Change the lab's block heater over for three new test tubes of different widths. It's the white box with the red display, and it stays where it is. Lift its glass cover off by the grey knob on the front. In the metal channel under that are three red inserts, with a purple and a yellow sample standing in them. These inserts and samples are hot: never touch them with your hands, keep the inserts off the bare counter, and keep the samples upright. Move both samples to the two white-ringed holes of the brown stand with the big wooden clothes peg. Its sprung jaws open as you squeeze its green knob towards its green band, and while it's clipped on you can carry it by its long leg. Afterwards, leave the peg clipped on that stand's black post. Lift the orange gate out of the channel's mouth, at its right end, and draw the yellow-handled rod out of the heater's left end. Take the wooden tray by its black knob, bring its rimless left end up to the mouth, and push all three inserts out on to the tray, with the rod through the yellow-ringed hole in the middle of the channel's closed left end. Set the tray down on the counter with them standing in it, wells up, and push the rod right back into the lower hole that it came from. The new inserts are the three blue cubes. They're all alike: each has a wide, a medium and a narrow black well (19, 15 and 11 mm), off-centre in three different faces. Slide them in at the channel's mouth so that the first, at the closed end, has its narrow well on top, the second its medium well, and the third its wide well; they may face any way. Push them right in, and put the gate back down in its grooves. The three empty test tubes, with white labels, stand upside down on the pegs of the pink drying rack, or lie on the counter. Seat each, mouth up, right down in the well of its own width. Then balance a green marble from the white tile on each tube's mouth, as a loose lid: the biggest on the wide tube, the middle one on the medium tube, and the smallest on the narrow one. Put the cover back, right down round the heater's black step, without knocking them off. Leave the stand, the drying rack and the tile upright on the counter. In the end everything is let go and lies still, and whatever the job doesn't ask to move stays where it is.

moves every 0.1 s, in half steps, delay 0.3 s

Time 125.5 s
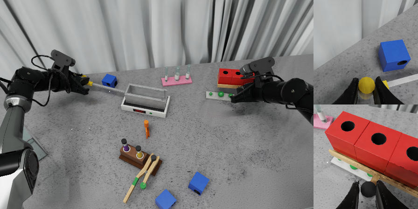C552 R572640375477569569594495535016 L436648394544558568584500446017

R556492551513510510490 L459514487502492498490
R560496554513508510490 L458516485502492500490
R549490546511508509490 L459508487504492498490
R556492549511510509490 L457510487504492498490
R560494552511508511490 L456514485504492500490
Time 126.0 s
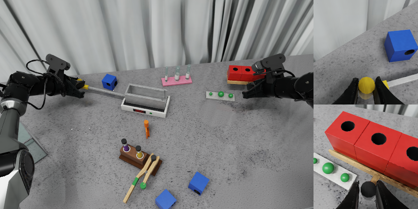C552 R582643381476568569593495537016 L433651391543559568585499447017

R547490544513508512490 L457512487504492500490
R553492545513508512490 L461508493504494500490
R553490547511508511490 L462508495
R545484544511508511490 L462508497
R526476531511510511490 L462508497
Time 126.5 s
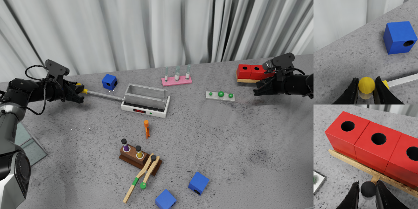C552 R593649388476568569592495538016 L432653388543558569586499448017

R508468521513510512490 L464508498
R498464516513508512490 L470508496
R496462516513508512490 L484504498
R496464516512510514490 L496502500
R496464516512510514490 L504498502
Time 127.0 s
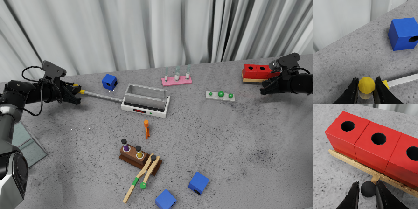C552 R600652391476569568592494538016 L428654388541558570586501449017

R498466514511508511490 L506500503
R501472510509508507490 L504500500
R503476508507506505490 L504498500
R503482504506504503490 L504498500
R502504502 L504498500
